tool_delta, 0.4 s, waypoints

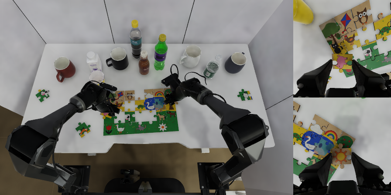R 132 812 352, -16 96 22, 82 0 58, 55. L -181 800 274, 0 100 1, 94 0 -34, 56. Camera 850, 0 92 40, 100 0 0

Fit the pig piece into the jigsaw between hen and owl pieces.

R482526495492502519494 L526528504501499542494
